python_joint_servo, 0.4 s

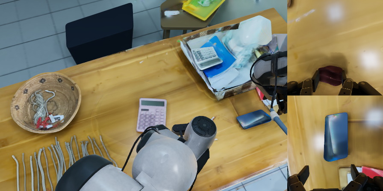R joints -6 11 -26 -139 -4 139 -117, 355 -568 94, -22 -1 -98, 98 -5 -22, 84. L joints -61 31 2 -124 -2 155 -42, 285 -175 11, 0 0 -100, -28 -96 0, 47. Camera 62 85 1039, 47 -18 -86, -35 -94 0
right.servo_j([-0.113, 0.197, -0.459, -2.433, -0.071, 2.432, -2.048])
right.gripper.move(0.084)
left.servo_j([-1.069, 0.542, 0.028, -2.164, -0.041, 2.706, -0.733])
left.gripper.move(0.047)

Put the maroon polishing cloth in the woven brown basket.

right.servo_j([-0.114, 0.202, -0.458, -2.430, -0.068, 2.433, -2.051])
left.servo_j([-1.065, 0.473, 0.027, -2.181, -0.041, 2.648, -0.732])
left.gripper.move(0.032)
